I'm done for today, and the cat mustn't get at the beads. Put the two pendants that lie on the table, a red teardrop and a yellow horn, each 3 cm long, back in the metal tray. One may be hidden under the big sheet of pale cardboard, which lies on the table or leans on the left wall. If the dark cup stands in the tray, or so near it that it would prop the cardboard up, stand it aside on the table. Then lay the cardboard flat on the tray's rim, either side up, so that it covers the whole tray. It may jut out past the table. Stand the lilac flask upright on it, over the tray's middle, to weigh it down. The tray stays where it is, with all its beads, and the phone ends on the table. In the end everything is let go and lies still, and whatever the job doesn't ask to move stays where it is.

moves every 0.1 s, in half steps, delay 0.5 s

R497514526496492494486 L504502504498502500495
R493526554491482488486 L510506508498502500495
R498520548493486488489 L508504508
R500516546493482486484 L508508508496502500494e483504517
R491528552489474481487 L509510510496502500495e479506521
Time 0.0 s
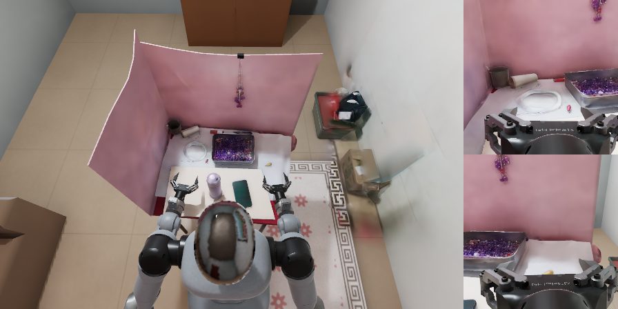C562 R555791381490525596599499511102e576773221 L442796381517528595598502482102e411769220

R501522556489470477481 L511506515498504502492
R500520546487470477488 L513510513496504502494
R504514538487470477486 L511510513496504500491
R502512532489468477492e590460587 L513510513496504500494
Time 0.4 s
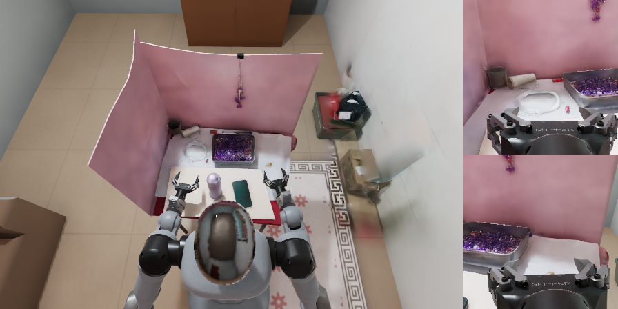C562 R553796389481532593597492523086e585776232 L444797383518529594598502481097e410771223

R505510526489470477490e586450582 L511512513496504500491
R505510522489470475494 L513508515496504500494
R503506518489468477492 L513510515496502500491
R507506516489468477495 L515510515496504500493
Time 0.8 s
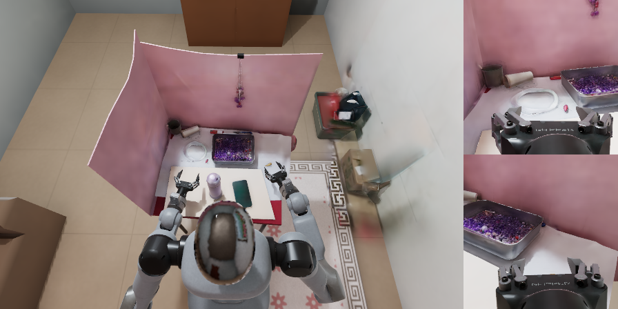C562 R552800398467544583587481545066e600774248 L446797385520531593598502478088e407772227

R509504516489470477494 L513512513496504502491
R507502514489470477500 L511510513496504502494
R507500512489470477495e530452576 L513510515496504500491
R509498510489470477500e522454575 L513512515496504500493
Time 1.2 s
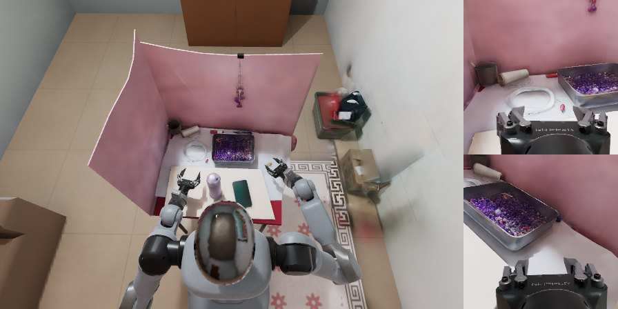C562 R551802402456556570571473565056e614766264 L448799388522533592597502476078e407775231

R510498508489470477500 L513514515496502500491e483504529
R508496508489470477500 L513512515496502500494e479504529
R508496508489470479500 L513512515496504502491
R504496508491470480500 L513512515496504502493
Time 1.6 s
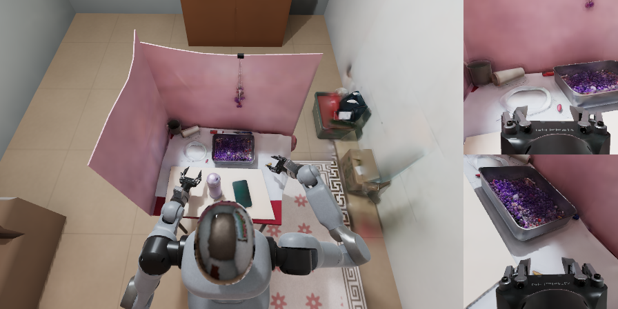C562 R551803403451570552547470583049e621756281 L451801392524536590596501473067e406777236

R502500506491468480495 L513514515496504500491
R500498506489468479495 L515514515496504500494
R504498508489470479495 L513516517496504502492e484504531
R502498508489470479500 L513516519496504502494e480502533
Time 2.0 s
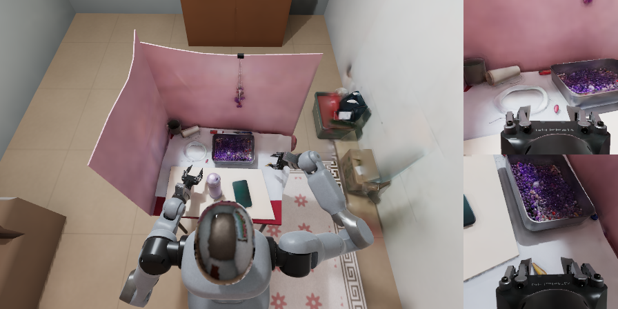C562 R552803403453580537525472593048e622750293 L453802394526538589596501472058e404778241

R502502506489470479500e483454569 L511520519496502502492
R500502506489470479500e483446569 L513520519496502500494
R506506504489468477500 L513520519496502500492
R504508506489470479500 L513518519498502500495e486500531
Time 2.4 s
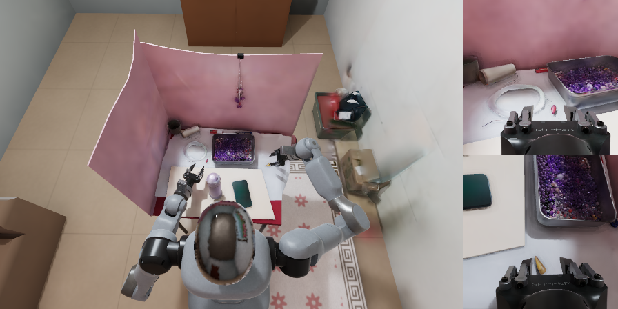C562 R552803403459589520499477597043e619746307 L456804397528540587595501469049e403780246

R500506504493482488500 L509514510e479496525
R502510504496490492495e495464526 L504512506498502502495
R504514500496492494495e499462520 L506510506498502500495
R508516500496490492500 L506508506
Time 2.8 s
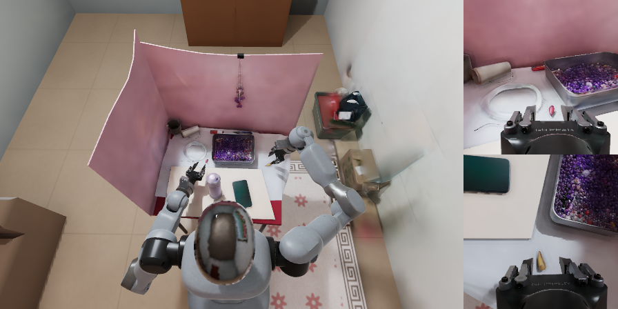C562 R553804403471596503471489595042e615738320 L459808402529542586595500468039e401781252

R504516502496490492500 L504510506
R498516502496490494500 L506506506e481494519
R498514502496492494500e491466524 L506506506498502500500e477492521
R502508502498496496500e499466516 L502506502
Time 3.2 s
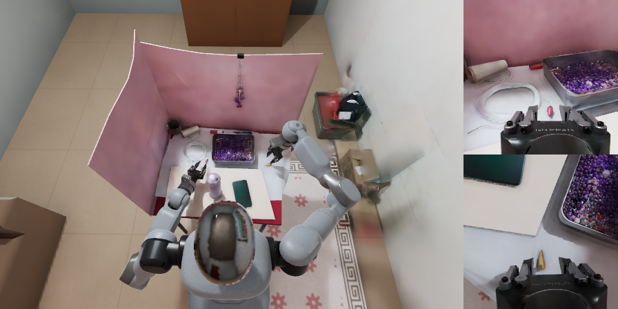C562 R552806403476597497462493592039e611734327 L460809404530543585594500467034e400781256

R506502502 L500504500
L502504498
L502504498
L500504498
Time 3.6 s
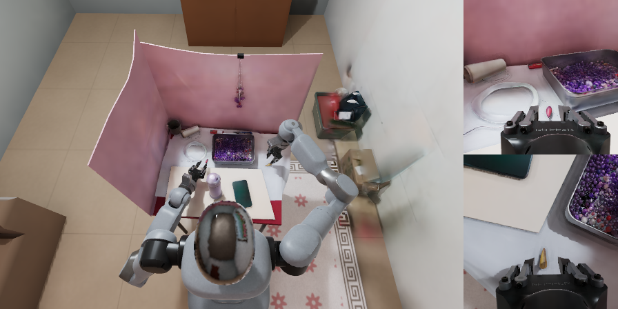C562 R552809403481598493456498590038e610731330 L461810405531543585594500466033e398781258

hold
hold
hold
R504512500500510500500 L505516512500502500500
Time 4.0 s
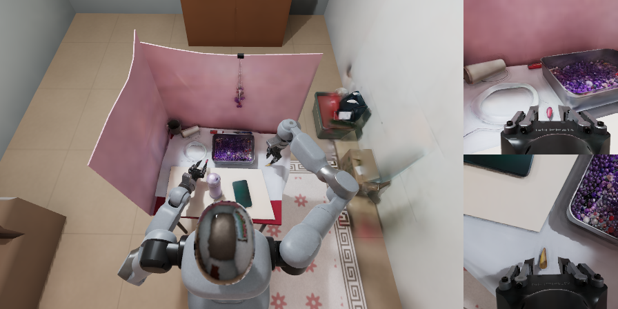C562 R552809404482598493455498589038e610728331 L461811405531543585594500466033e397780259

R504526498500520500500 L511532525500506500500
R504542494498518500500 L511536529
R500550492498510500500e502492500 L507532524
R498542496e502484506 L509524516e497500524
R504530496 L507518514e491498522
R500512500500502500469 L502510508500500500473
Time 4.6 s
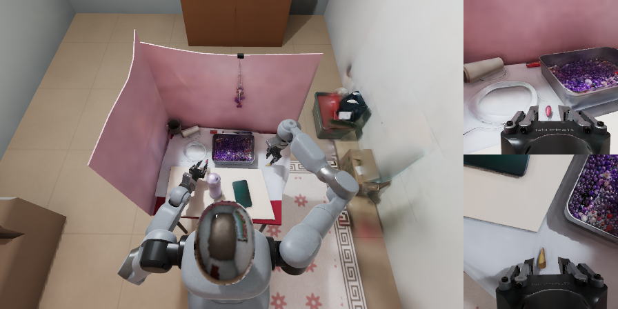C562 R553813404481598495463498593038e610728331 L462814408533544584593500463033e397781262

R496504498500500500469 L500502504500500500473
R498502498500500500478 L500498500500500500482
hold
hold
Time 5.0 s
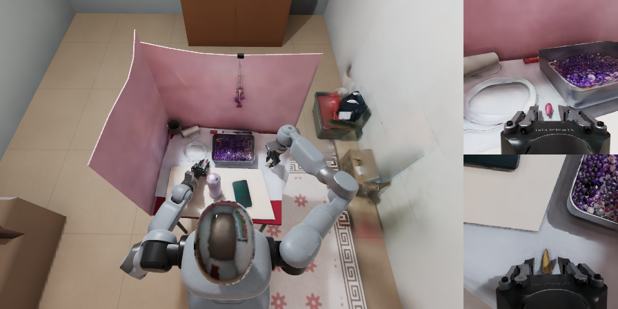C562 R553820403481598495466498594038e610728331 L464819411533544584593500463033e398781266

hold
hold
R498490498 L500488502
R498478500 L500476500
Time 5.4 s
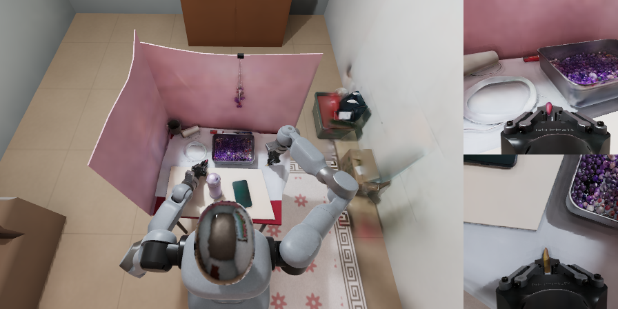C562 R553820404481598495467498594009e610728331 L464819411533544583593500463011e397781267

R500466502e508466504 L500464502
R502458504e510458504 L500458502
R508460504 L500458502e479488511
R504464502 L500460504e475486515
R502478500 L502476502
R502490502e502484502 L504492500
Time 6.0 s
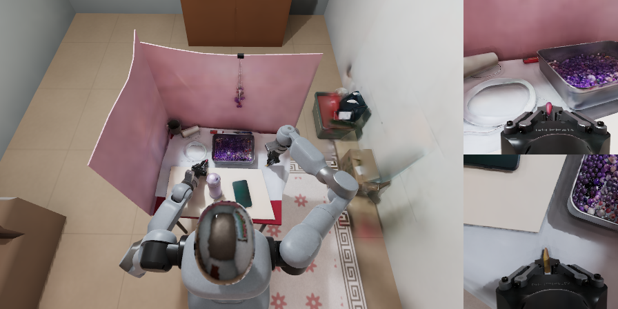C562 R551817403480598495467499594009e611727331 L464816411533544583593499463011e396780267

R502496502e502486502
R504496502
hold
hold
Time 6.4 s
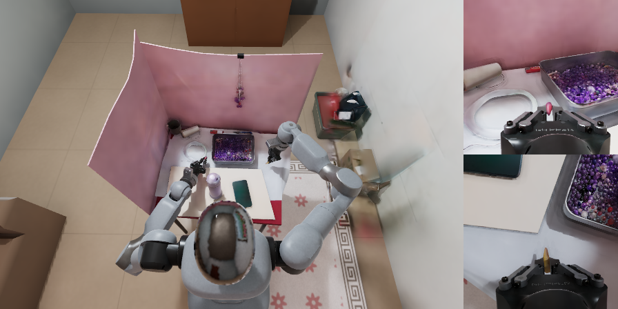C562 R552811403481598495466498594009e612722331 L464809411533544584593500463011e393779269

hold
R485490525506504502500 L505484516504504498490
R469482551510508506500 L509470530510508495490
R467480550510508506500 L504470532510506495490
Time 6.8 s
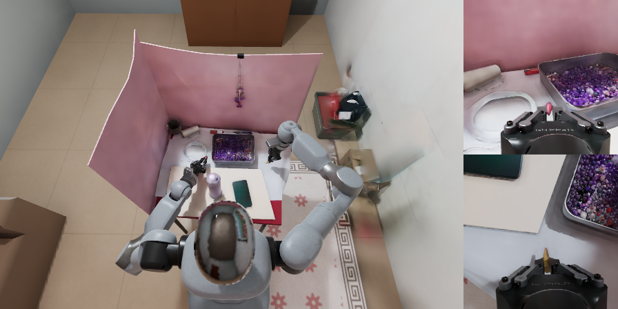C562 R552811403481598495467498594009e611720332 L464809411533544584593500463011e393779269

R463482550510508506500 L516484535504506498490
R457482554510510508500e479488521 L534482542502510500490e497494560
R451480558511510511500e477488523 L544482546504512500490e499492568
R474486539508508504500 L527492529502506502490
R468492532504508506500 L531500528500506504490
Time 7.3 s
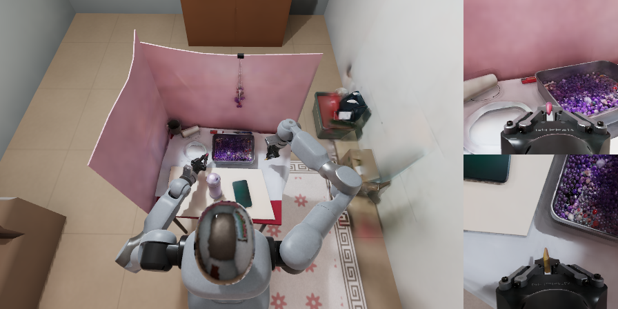C562 R548808410478598501470493595009e610720334 L465805415538539584591499459011e393778274

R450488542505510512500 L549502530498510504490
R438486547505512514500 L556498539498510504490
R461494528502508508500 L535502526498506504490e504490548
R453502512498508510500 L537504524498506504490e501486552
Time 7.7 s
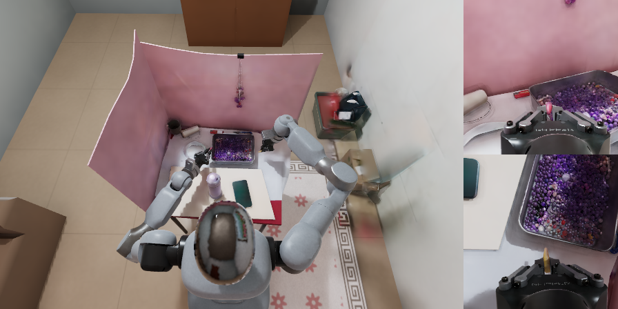C562 R541805419473596509477485596009e606719337 L472801423543537582589500454011e393778283

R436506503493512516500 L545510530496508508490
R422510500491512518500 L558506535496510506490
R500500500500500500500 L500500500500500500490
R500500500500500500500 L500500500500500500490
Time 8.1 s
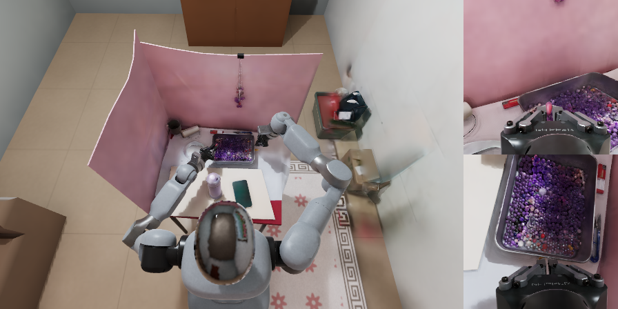C562 R531802427467593514485480597003e602721340 L482801429547539579586501448011e397778294

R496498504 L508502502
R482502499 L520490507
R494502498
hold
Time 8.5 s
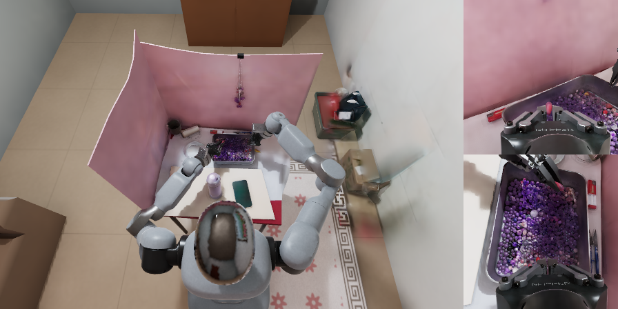C562 R522803427461591512491483598003e598724342 L488801433549542576583503445011e399776302

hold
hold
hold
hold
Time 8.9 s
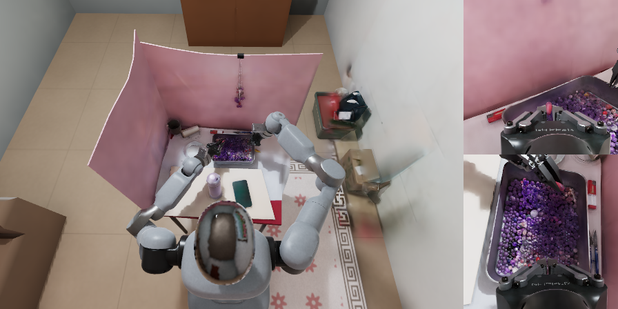C562 R522803427460591513493483598003e598724342 L489801434549542576583503444011e399776302

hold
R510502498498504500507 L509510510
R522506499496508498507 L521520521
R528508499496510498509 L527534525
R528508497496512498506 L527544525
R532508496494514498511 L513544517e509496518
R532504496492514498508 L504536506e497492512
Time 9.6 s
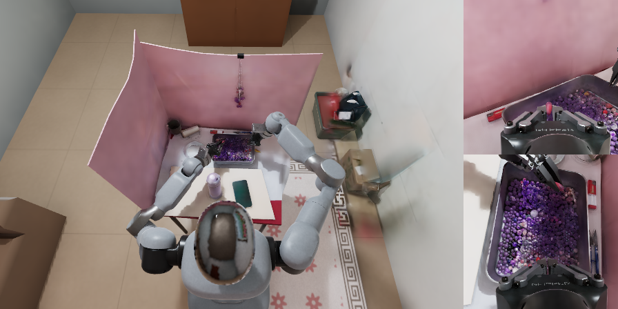C562 R522803427460591513494484598004e598724342 L489802434549543576583504444011e400776303

R532502496492514496512 L496518504500500502524
R536502498492514496508 L496506502500500500524
R534498498492514498508 L498496504500500500520
R532498500492516498505 L498498504500498500506
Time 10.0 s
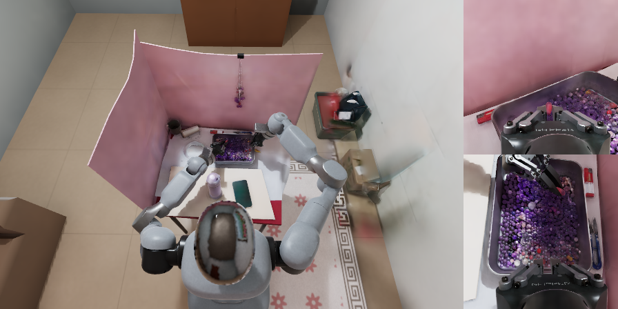C562 R528804427463592513502487599014e600724341 L495810438550542576583503444011e404777306

R528496499492516496507
R526494499492514496505 Le490492507
R520506499494512498505 L496476494e480486505
R514516501496510498500 L491456488
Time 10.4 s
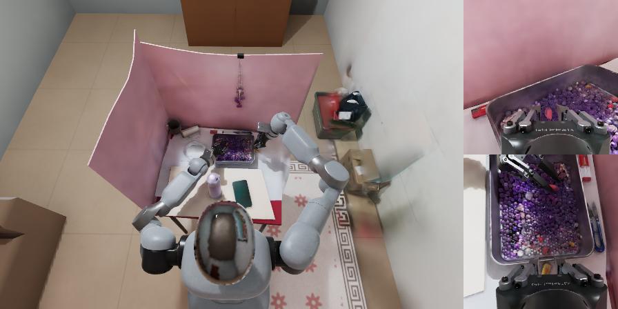C562 R533805426466593511512493599026e601723340 L495812438550543576583503444032e404776307

R510520498496506498500e498494504 L495450488
R506516498496504498500e496490504 L496458490
R506512502498504498500 L495470490
R504508502 L494472492e478482505
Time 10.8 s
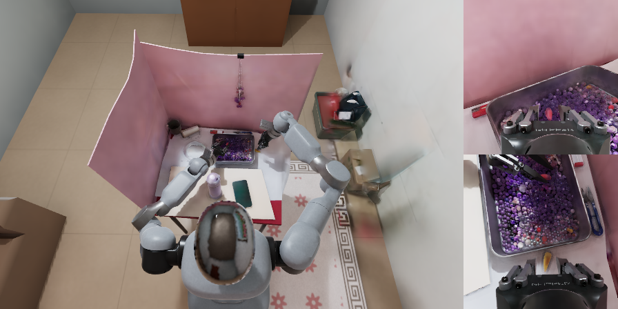C562 R538804426469595509521497598033e602722340 L494812438549543576583503445033e402776307

R504508500498502500500 L496478494e476480509
R502508500 L498482496
R502506500498502498500 L502484494
R500506498e498488504 L500484494
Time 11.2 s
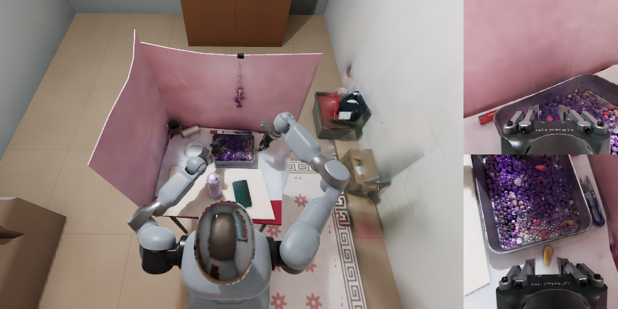C562 R539808426470595509525499597034e601722340 L493803436549543576583504444033e399774307

R500506498500502500500e500486504 L498484496e480480509
R504504502 L496486498e477476511
R504502500 L498492498
R500500500 L500500500
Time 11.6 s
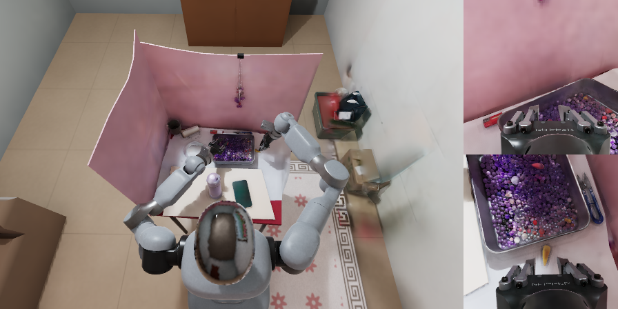C562 R540809426470595508527501596034e601722340 L492800435549543576583504444033e395771308

L500500500
hold
hold
hold
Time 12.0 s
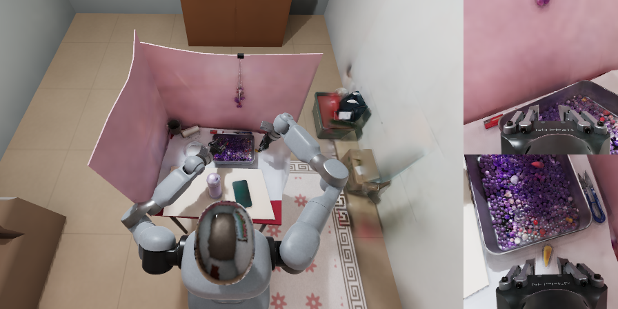C562 R540810426470595508528500596034e601721341 L491798434549543576583504444033e394770308

R502514500500508500500
R504528502500516498500
R502540498498514498500
R496542500498508500500
R494534502
R494528502
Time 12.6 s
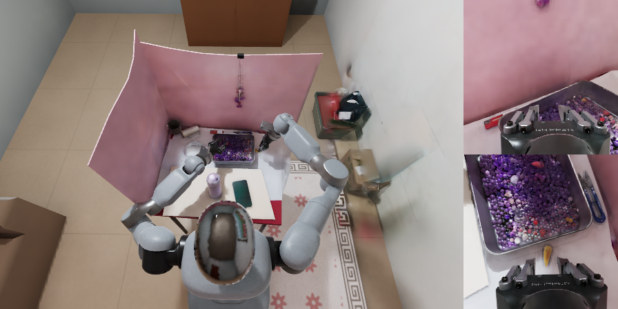C562 R540811426471595509530500595034e601722340 L492798434549543576583504444033e394770308

R496514502500500500472e496494506
R498506500500500500472e498490504
R504502500500500500481
hold
